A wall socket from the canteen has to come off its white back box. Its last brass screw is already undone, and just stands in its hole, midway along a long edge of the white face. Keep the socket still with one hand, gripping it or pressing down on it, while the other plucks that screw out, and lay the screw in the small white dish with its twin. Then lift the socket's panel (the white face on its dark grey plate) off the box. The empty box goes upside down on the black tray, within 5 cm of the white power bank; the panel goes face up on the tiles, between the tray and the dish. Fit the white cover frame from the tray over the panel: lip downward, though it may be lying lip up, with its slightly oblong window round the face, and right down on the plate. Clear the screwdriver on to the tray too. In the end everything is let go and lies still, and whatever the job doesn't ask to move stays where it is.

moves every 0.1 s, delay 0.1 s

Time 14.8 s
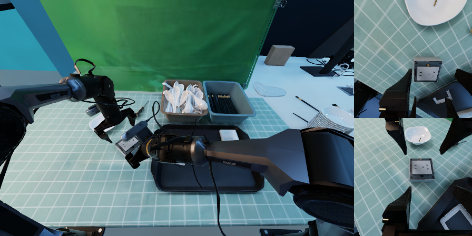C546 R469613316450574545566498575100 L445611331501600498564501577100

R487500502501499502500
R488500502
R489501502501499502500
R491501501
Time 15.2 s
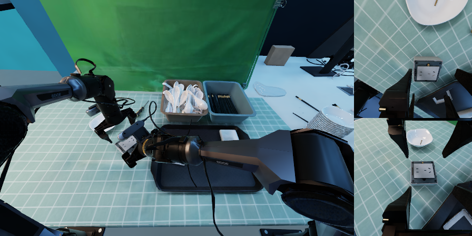C546 R466613317449573546565498576100 L445611331500600497564502577100

R494501500
R495500500
R496499500
R496499500
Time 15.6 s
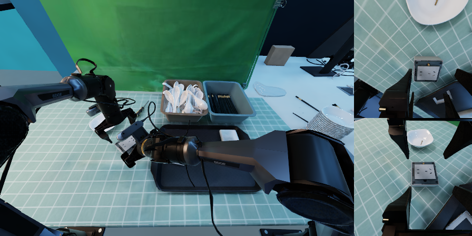C546 R465613317449573546565498576100 L445611331500600497564502577100

R496499500
R497499500
hold
hold
hold
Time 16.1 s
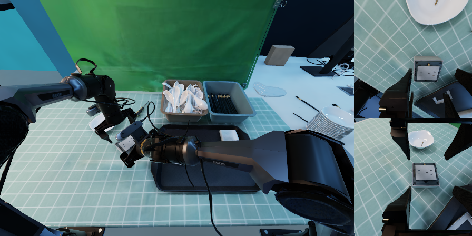C546 R464613317448572546565498576100 L445611331500600497564502577100

hold
R496507501 L500503500500501500495
R491514502 L500505500500501500495
R488518503500499500500 L500507500501501500495
R488519504 L499508500501501500495
R489516507 L499510500501501500495
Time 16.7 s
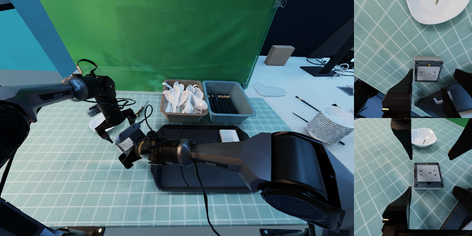C546 R461618318448572546565498576100 L445612331500600496564503577094

R490514508 L499511500501501500495
R491513509 L499516500501501500495
R492513510 L499520500501501500495
R495508507 L499521501501501500495
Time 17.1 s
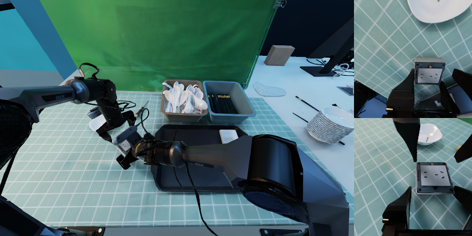C546 R457623320447572545564499577100 L445615330500600497564503577087

R499504505 L499519501501501500495
R502501504500500500495 L499513500501501500495
R502500504500500500495 L499508500501501500495
R502500503500500500495 L499504500500501500495
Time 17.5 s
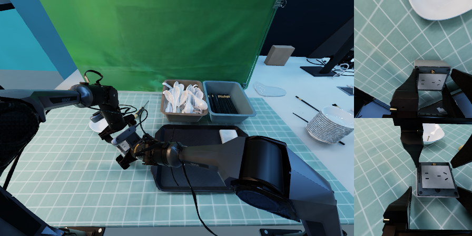C546 R456624320447572545564499577097 L445620330500600497564503577080

R502500502500500500495 L499503500500501500495
R501500502500500500495 L499503500500501500495
R501500501500500500495 L499502500501501500495
R501500500500500500495 L499502500501501500495
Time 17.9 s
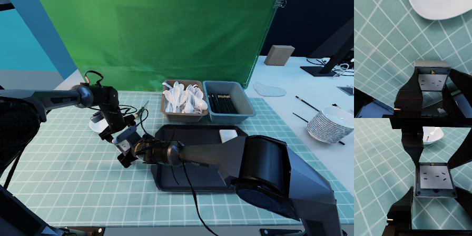C546 R456624321447572545564499577090 L445620331500600497564503577073

R501500500499500500495 L499502499500501500495
R500500500499500500495 L499502498500500500495
R500500500500500500495 L499502498499500500495
R500500499500501500495 L499501497499500500495
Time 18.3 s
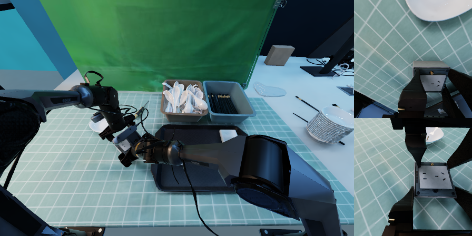C546 R456624321447572545563499577088 L445620331500600498565501576067

R500500500500501500508 L500501497499500500495
L500501498499500500495
L500501498499500500495
L500501498499500500495
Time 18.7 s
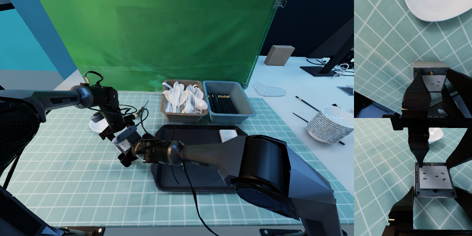C546 R456624321447572545564499577088 L445620331500600499565501576060

L500501498499500500495
L500501498499500500495
L500501499499500500495
L500501499499500500495
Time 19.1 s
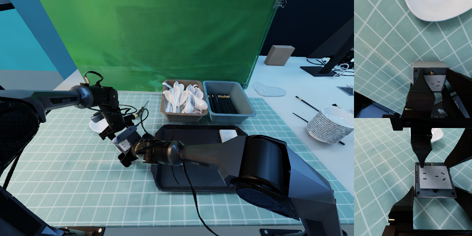C546 R456624321447572545564499577088 L445620331500600499565501576054

L500501499499500500495
L500501499499500500495
L500501499499500500495
L500500499499500500495
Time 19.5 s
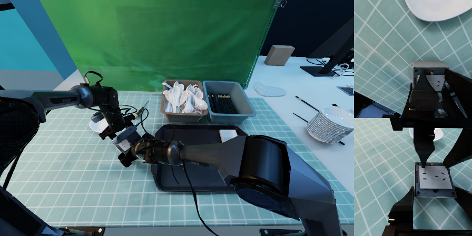C546 R456624321447572545564499577088 L445620331500600499565501576047

L500500499499500500495
L500500499500500500495
L500500499500500500495
L500500499500500500495
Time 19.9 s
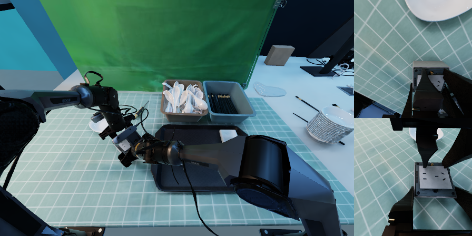C546 R456624321447572545564499577088 L445620331500600498565501576041

L500500499500500500495
L500501499500500500495
L500500499500500500495
L500500499500499500495
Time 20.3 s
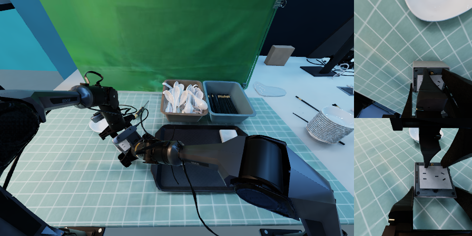C546 R456624321447572545564499577088 L445620331500600498565501576034

L500500499500499500495
L500500499500500500495
L500500500500500500495
L500501500500500500495
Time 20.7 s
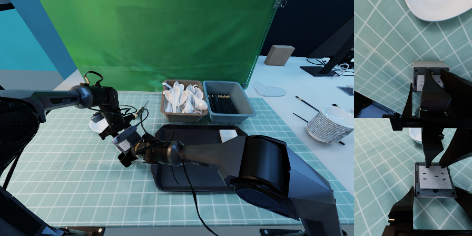C546 R456624321447572545564499577088 L445620331500600498565501576028

L500501500500500500495
L500500500500500500495
L500500500500500500495
hold
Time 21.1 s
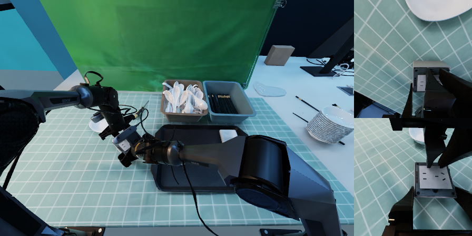C546 R456624321447572545564499577088 L445620331500600498565501576022

hold
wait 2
L500500500500500500495
L500500500500500500495
L500500500500500500495
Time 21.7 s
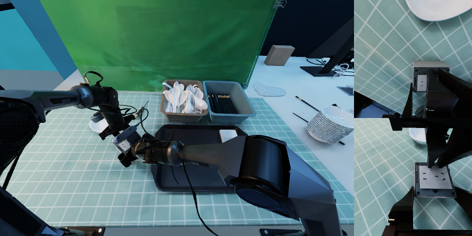C546 R456624321447572545564499577088 L445620331500600498565501576017

L500500500500500500495
L500500500500500500495
L500500500500500500495
L500500500500500500495
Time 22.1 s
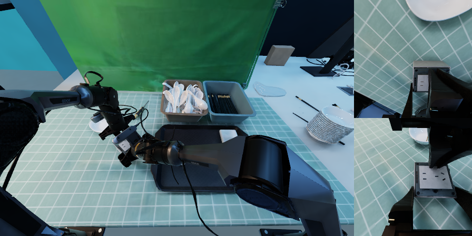C546 R456624321447572545564499577088 L445620331500600498565501576009

L500500501500500500495
hold
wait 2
L500500501500500500508
hold
